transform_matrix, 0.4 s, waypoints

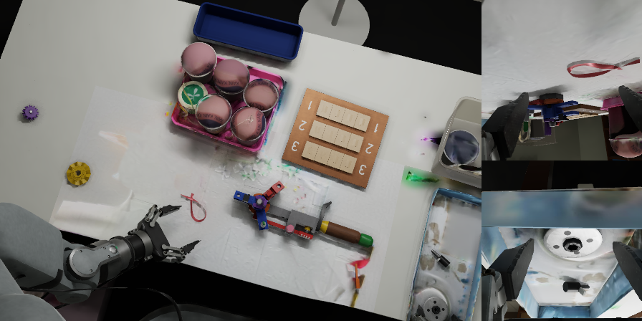R 217 -369 17, 50 0 -87, 0 100 0, 73. L 259 189 40, 54 -54 -64, 71 71 0, 79. Camera 142 42 1317, 22 6 -97, 26 -97 0
right matrix: -0.866 0.001 0.500 0.217 0.003 1.000 0.002 -0.369 -0.500 0.003 -0.866 0.017; gripper: 0.073
left matrix: -0.455 0.706 0.543 0.259 0.452 0.709 -0.542 0.189 -0.767 -0.001 -0.641 0.040; gripper: 0.079

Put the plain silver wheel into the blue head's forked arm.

right matrix: -0.863 0.005 0.506 0.219 0.001 1.000 -0.008 -0.369 -0.506 -0.007 -0.863 0.015; gripper: 0.070
left matrix: -0.454 0.708 0.541 0.259 0.454 0.706 -0.543 0.188 -0.767 -0.001 -0.642 0.040; gripper: 0.080
